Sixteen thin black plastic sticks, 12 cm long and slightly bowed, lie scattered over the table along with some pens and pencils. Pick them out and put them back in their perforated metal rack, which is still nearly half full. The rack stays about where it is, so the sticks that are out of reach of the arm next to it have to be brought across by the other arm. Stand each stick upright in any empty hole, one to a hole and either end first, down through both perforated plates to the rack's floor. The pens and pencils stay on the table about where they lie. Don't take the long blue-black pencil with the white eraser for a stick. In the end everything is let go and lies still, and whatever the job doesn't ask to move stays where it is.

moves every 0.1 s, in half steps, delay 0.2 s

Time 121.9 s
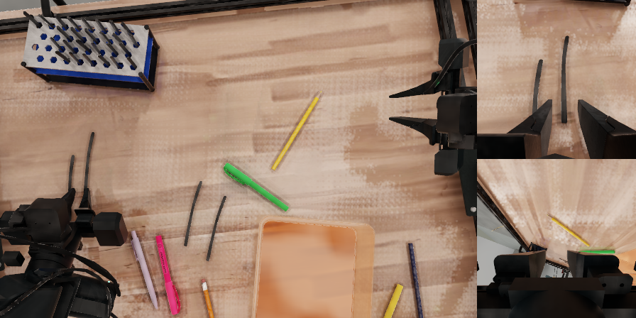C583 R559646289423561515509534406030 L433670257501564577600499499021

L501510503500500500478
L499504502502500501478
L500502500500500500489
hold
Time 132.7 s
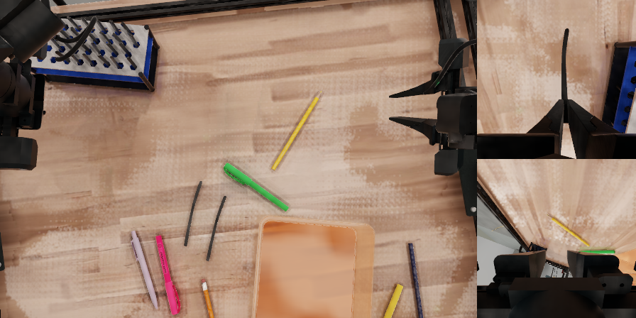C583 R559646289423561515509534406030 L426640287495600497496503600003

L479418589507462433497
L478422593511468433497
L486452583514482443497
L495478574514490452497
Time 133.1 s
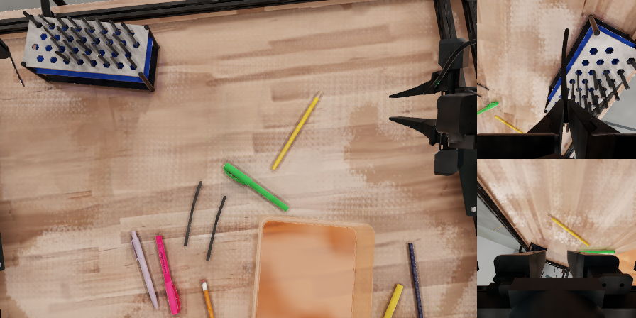C583 R559646289423561515509534406030 L422624304539592502468512594003

L502506542510498472497
L502520516503500488497
L504516502
L500504500
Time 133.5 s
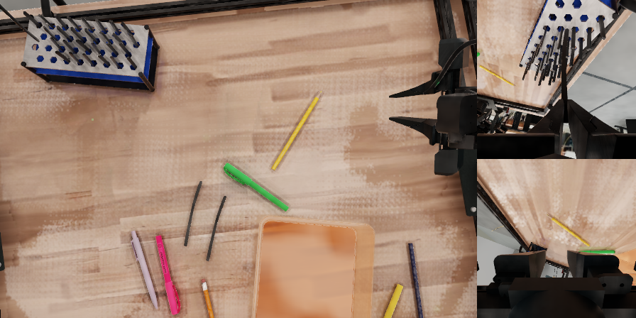C583 R559646289423561515509534406030 L421621316563577512465514593003

hold
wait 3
L499510502
L501518503
L499522502
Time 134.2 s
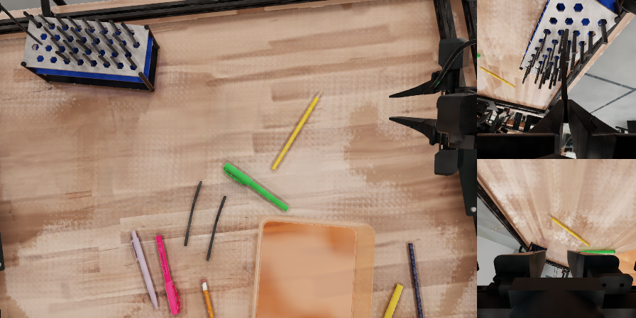C583 R559646289422561515509534406030 L421622316563577512465515593003

L500520500
L500524500
L499528502
L501534503
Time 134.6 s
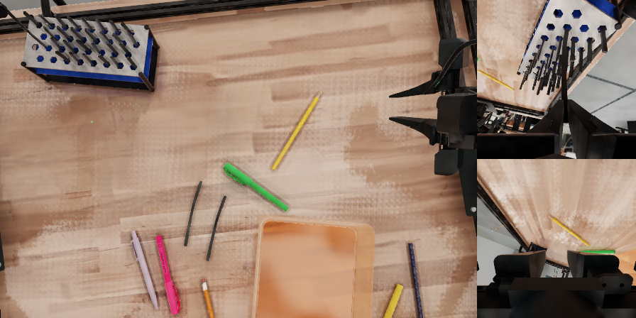C583 R559646289422561515509534406030 L421626316563577511465515593003

L501534503
L500534500
L499532497
L502546494507498503497
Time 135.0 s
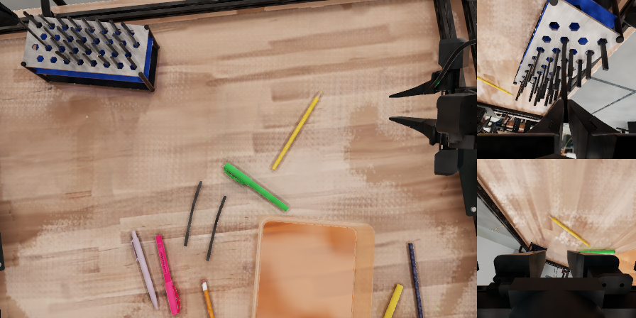C583 R559646289422561515509534406030 L421632317563577512466515593003

L503558493513498505497
L502550494511500505497
L499534497507500503497
L499514502
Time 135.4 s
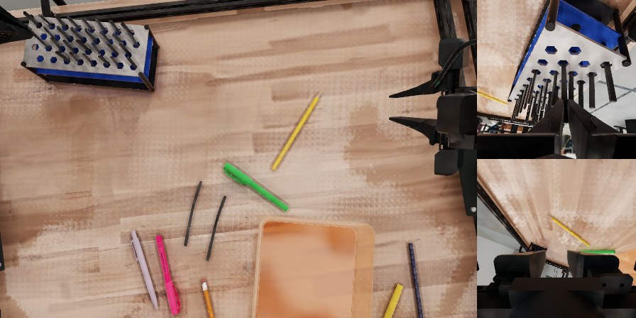C583 R559646289423561515509534406030 L422642315562577516465509593003

L500504500
hold
hold
hold
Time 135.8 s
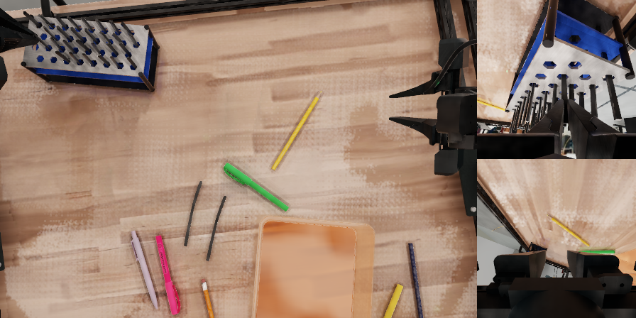C583 R559646289423561515509534406030 L422645315561577518465507593003

L498500499500500500514
L499500502500500500508
L498484499500500500505
L497466497
L517450477503512512500
L544442453504526526500
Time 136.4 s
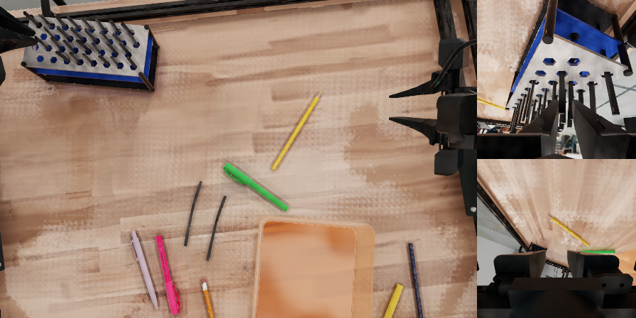C583 R559646289423561515509534406030 L422643315561577518465507593011

L569472425501544539520
L580508410497554549520
L582534405499562554513
L577544407503562554500
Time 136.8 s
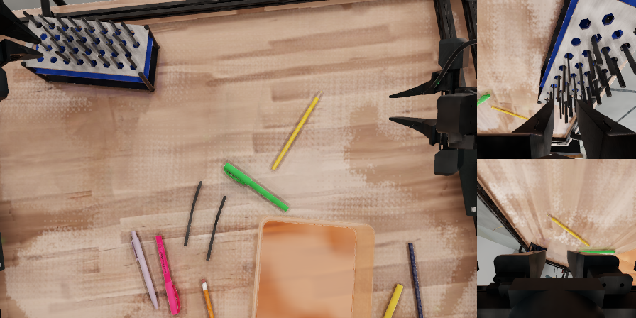C583 R559646289423561515509534406030 L431635304547588507485501599023

L572550407508566551500
L569552410513568551500
L566550413521570548500
L566546413527570544500
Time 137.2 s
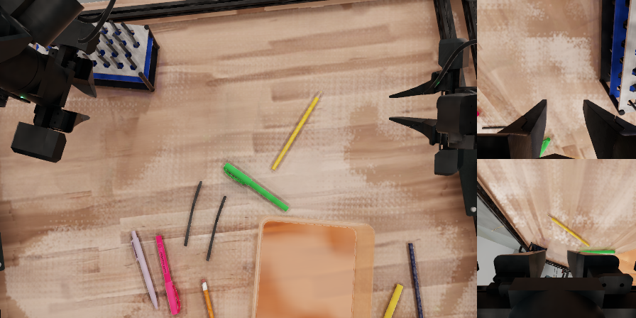C583 R559646289423561515509534406030 L447644285513599496531500595031

L564546412533570540500
L562544411536570537500
L562542407540572533500
L563538407543572527500
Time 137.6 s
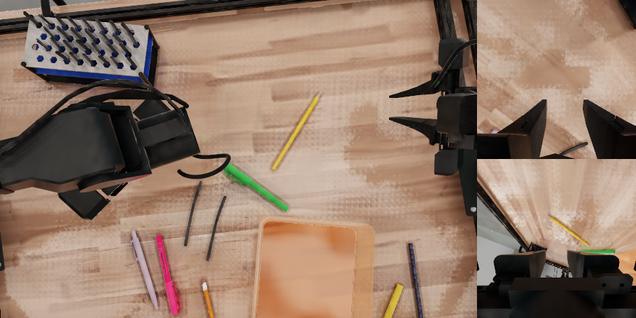C583 R559646289423561515509534406030 L460653267486597517573499569031

L562536407546570520500
L560532406548566514500
L551526417543556507500
L541520430535546504500
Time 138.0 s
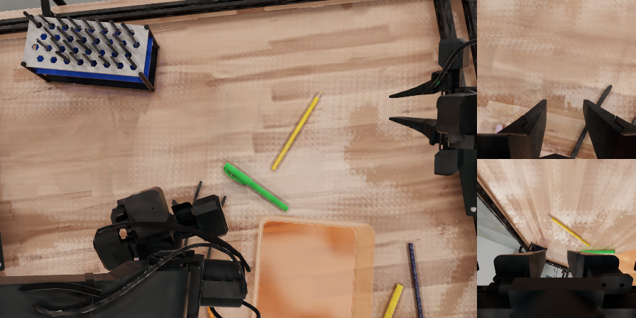C583 R559646289423561515509534406030 L472661248488584553597499525031

L525514456525530502500
L514508471515518500500
L507504490506506501500
L502502496
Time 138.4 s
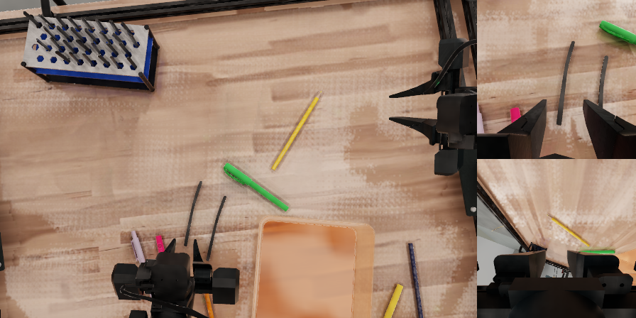C583 R559646289423561515509534406030 L479665235504570571600499496031

hold
hold
hold
hold
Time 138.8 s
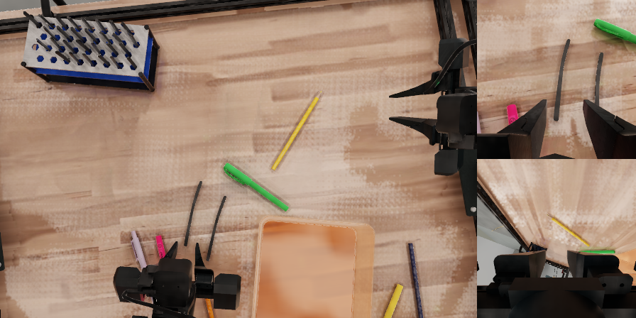C583 R559646289423561515509534406030 L480665234505569573600499494031

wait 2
L502512505
L502524510
L501532509
L499534506
L499526506
L499520502
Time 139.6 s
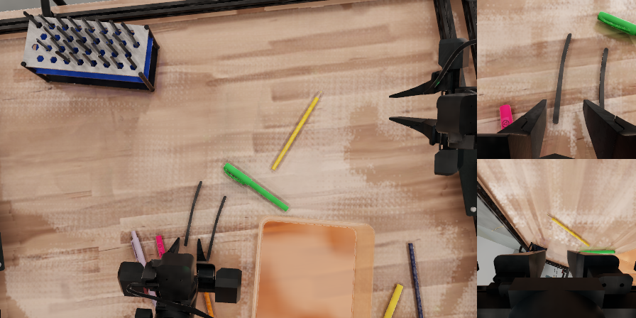C583 R559646289423561515509534406030 L480670236505569572600499494031

L499510502500502500469
L499504502500502500469
L499502502500502500481
hold
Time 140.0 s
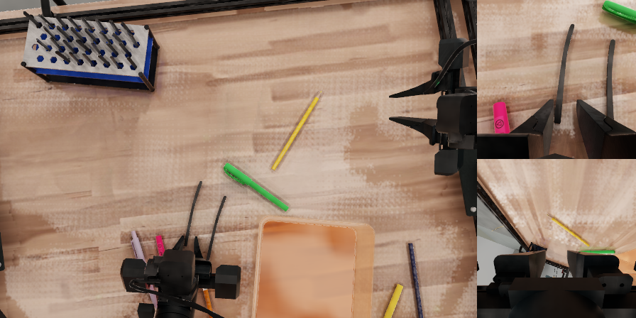C583 R559646289423561515509534406030 L480673236505569573600499494011

hold
hold
hold
L497488512499494502497
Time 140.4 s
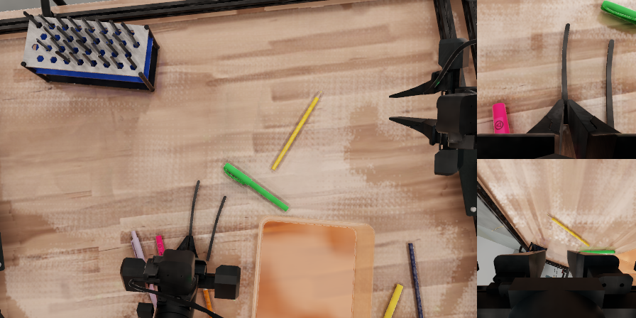C583 R559646289423561515509534406030 L480673236506569573600499493003

L492476523496490500497
L478450552486474498497
L466430575478460495497
L449424594466442492497
L439428598458434486497
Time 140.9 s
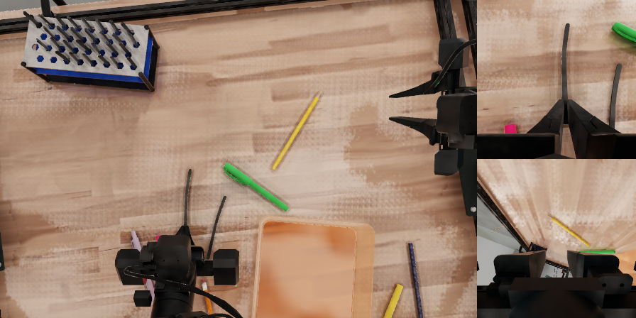C583 R559646289423561515509534406030 L477667243497573568600499505003

L434434594452428480497
L432436588452428475497
L430438583454426470497
L431438579458426465497
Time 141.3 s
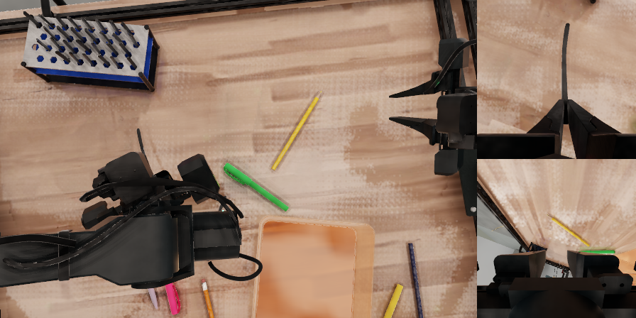C583 R559646289423561515509534406030 L466652263480590538586498551003

L431436575463426460497
L431434575467424455497
L429430574472426453497
L429428574477428451497
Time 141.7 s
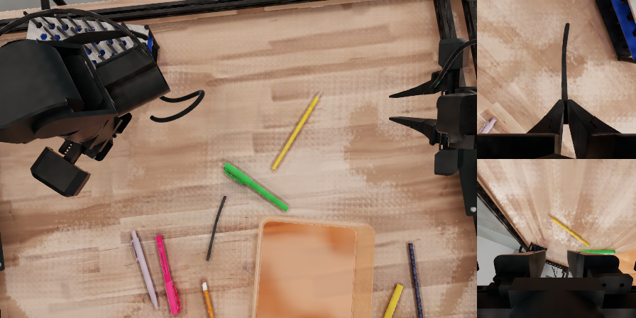C583 R559646289423561515509534406030 L452639279494600503548500588003

L427426573484430445497
L427424573489430443497
L428430572496436444497
L432434569499444445497
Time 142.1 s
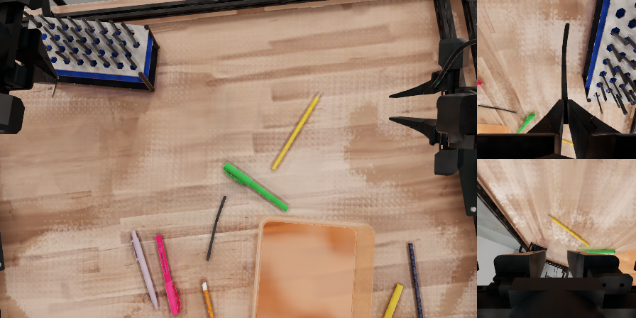C583 R559646289423561515509534406030 L437625295531595494499507600003

L448460565505460448497
L465488561508472451497
L485526535507488473497
L495546511503496493497
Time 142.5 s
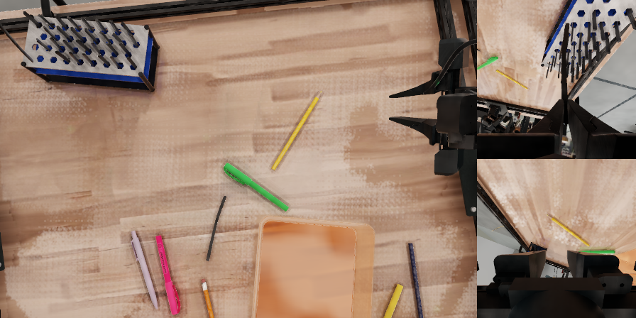C583 R559646289423561515509534406030 L425615308563577511468513594003

L503540499
L500524500
L499510502
hold
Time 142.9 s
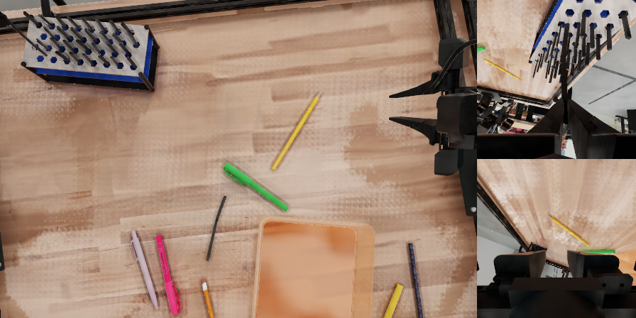C583 R559646289423561515509534406030 L424622311568572514466514593003

hold
hold
L499506502
L499514502
L499518502
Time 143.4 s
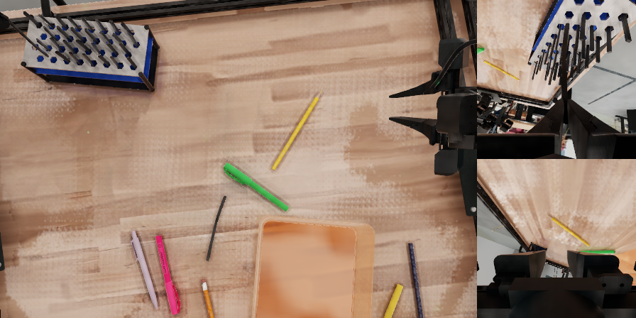C583 R559646289423561515509534406030 L424623311568572515465514593003

L498518499
L500526500
L500530500
L500534500
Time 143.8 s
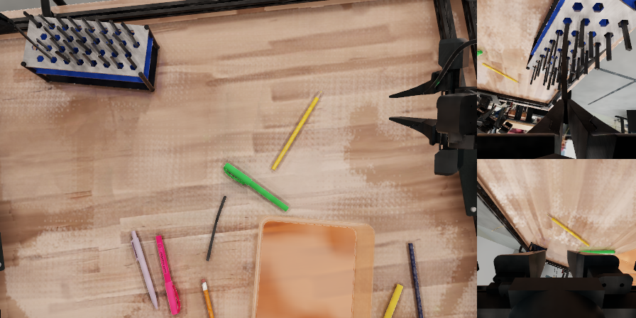C583 R559646289423561515509534406030 L424626311568572515465514593003

L500534500
L500532500
L503530499
L501532498504500500497
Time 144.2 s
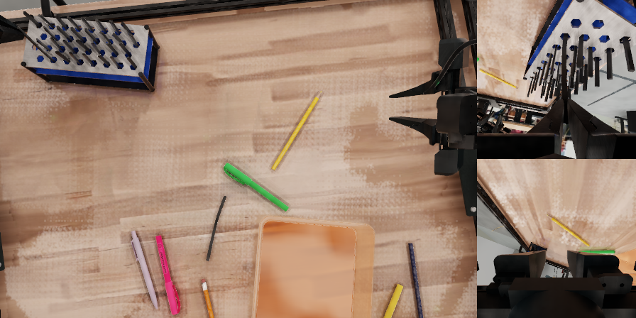C583 R559646289423561515509534406030 L424633311568572515465514593003

L502532496506500501497
L501524498506500502497
L501516498
L501506498
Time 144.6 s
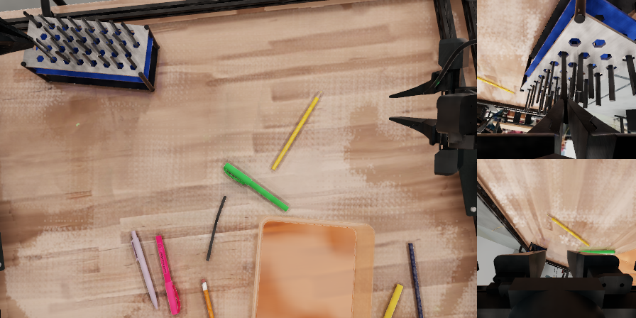C583 R559646289423561515509534406030 L424639311568571517465512593003

hold
hold
hold
hold
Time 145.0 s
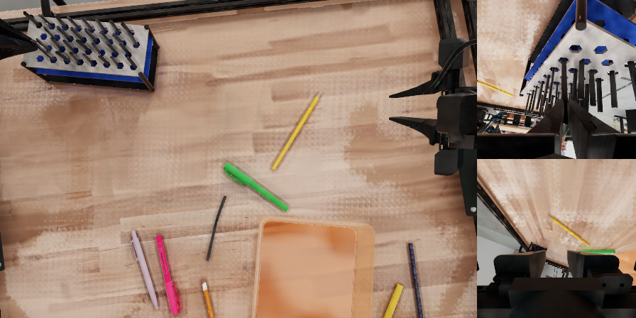C583 R559646289423561515509534406030 L424640311568572517465511593003

hold
L500500500502500501514
L499500502502500501508
L497484501500500500505
L496466498
L529470469503522519500
L563482440504542536500
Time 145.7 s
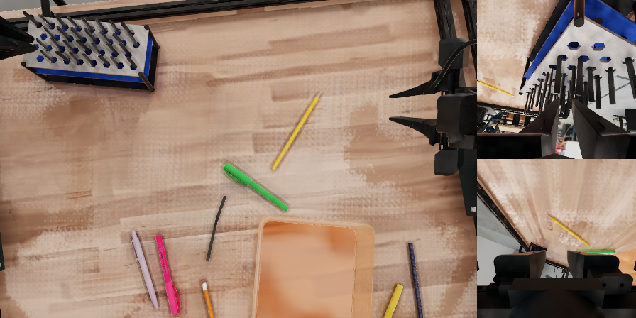C583 R559646289423561515509534406030 L424638311567572517465511593011

L583510418507560549520
L584530414508566551520
L582544415515570552513
L578546414517572551500
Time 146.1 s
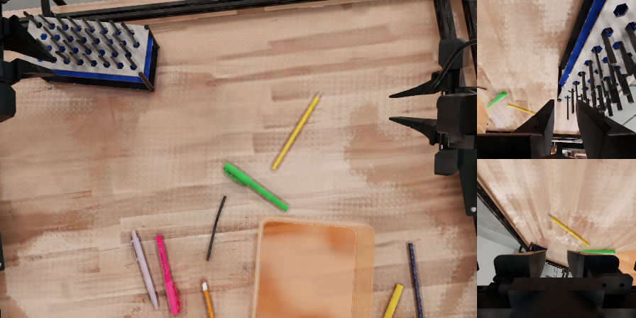C583 R559646289423561515509534406030 L436637298550586501494502600023

L574548412523572547500
L573546411525574543500
L570544412531576539500
L569540414536576537500
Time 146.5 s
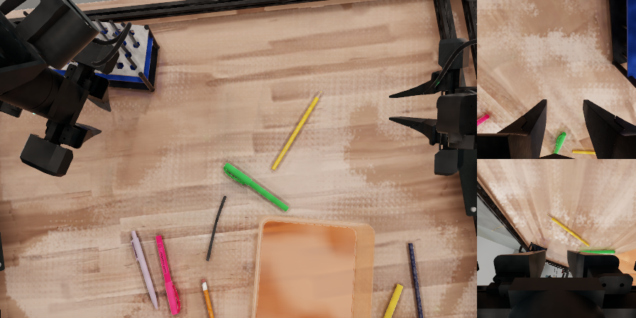C583 R559646289423561515509534406030 L451646280517599496544496590030

L569538410542576533500
L570536408544576530500
L567534405546574524500
L568530401550574519500
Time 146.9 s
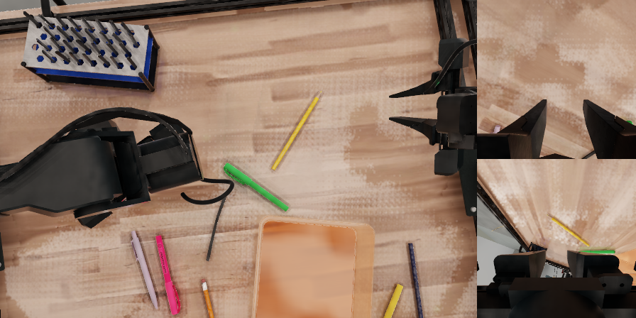C583 R559646289423561515509534406030 L465654262495598519585494553030

L567528400554570512500
L567526400553566508500
L554524414546554504500
L546520428539544499500
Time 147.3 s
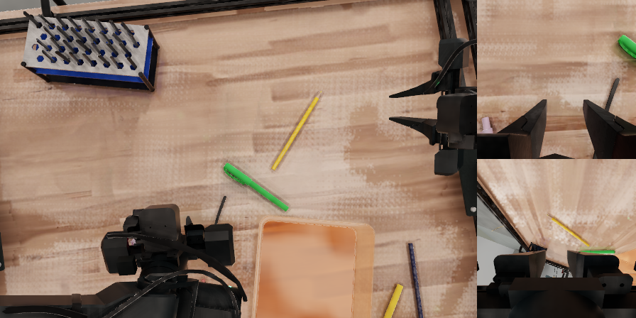C583 R559646289423561515509534406030 L478661242503585553600496502030

L531514452527528498500
L520508469518518499500
L510504487507506499500
L502500494
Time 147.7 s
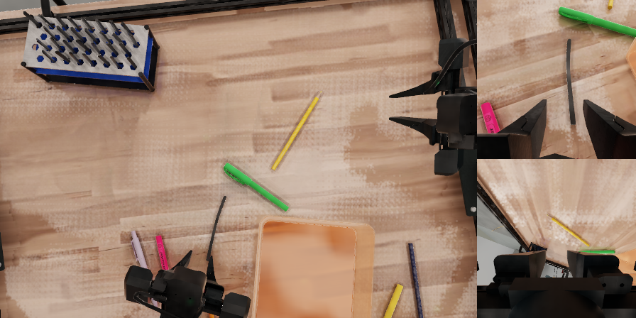C583 R559646289423561515509534406030 L486665229519570569597499474030

hold
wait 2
L501512503
L505524509
L504532510
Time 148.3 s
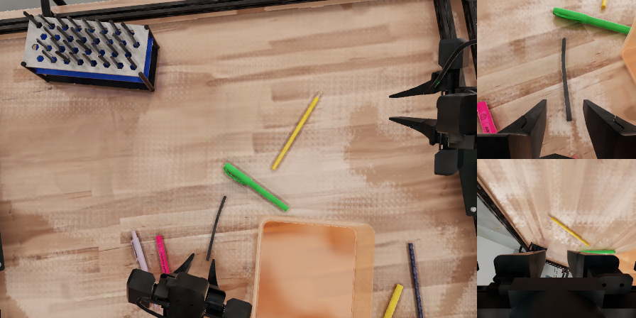C583 R559646289423561515509534406030 L486666229520568570596500472030

L502532505
L501526503
L501518503
L502510501500502500469
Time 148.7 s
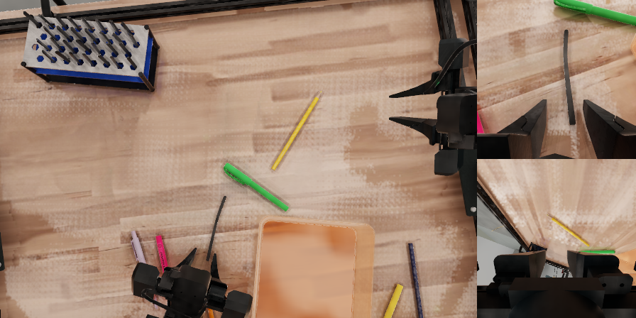C583 R559646289423561515509534406030 L487671230520568570596499473030

L500506500500502500469
L500502500500500500481
hold
hold
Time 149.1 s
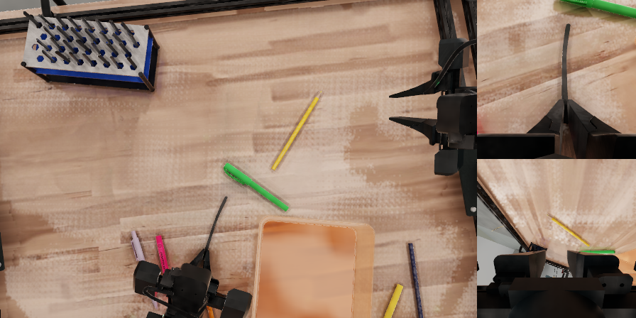C583 R559646289423561515509534406030 L487673230521568570596500472003

hold
hold
L493490510498498504497
L483478519499496506497
L468450545492486509497
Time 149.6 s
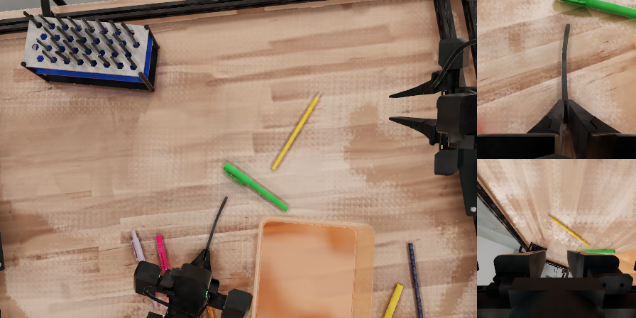C583 R559646289423561515509534406030 L487673230520569570596499473003

L453432565487480514497
L446420586476468509497
L446416590469460502497
L449412594463452491497
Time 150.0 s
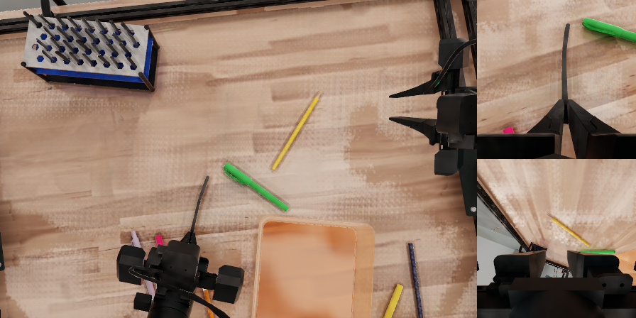C583 R559646289423561515509534406030 L480663240507574567598505483003

L450414592461450485497
L451414590462448477497
L449412589464446472497
L446412586467446466497
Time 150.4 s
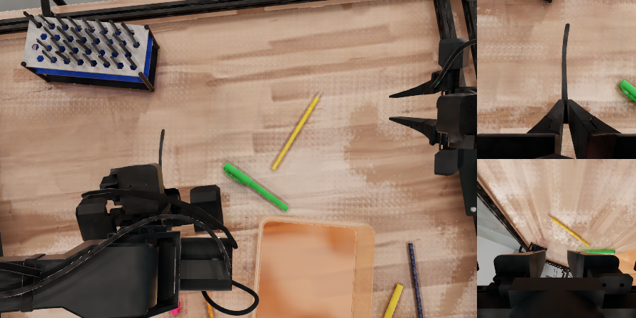C583 R559646289423561515509534406030 L470645259493589545599499516003

L446414586471444461497
L441416581472442458497
L439420581475440457497
L434432583475436457497
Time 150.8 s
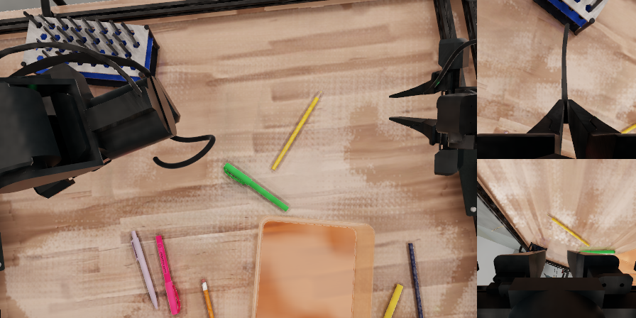C583 R559646289423561515509534406030 L460628277502597523583485554003

L431444581473434456497
L426460582471432455497
L423468583471432455497
L421476584471432455497
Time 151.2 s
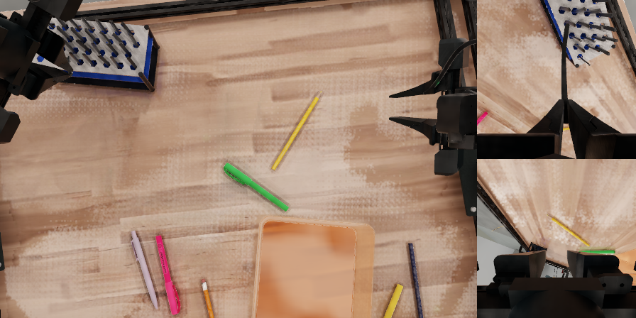C583 R559646289423561515509534406030 L446616294524596511544479587003

L421478584473434451497
L421486579474438450497
L426492573476444450497
L444518554476458459497
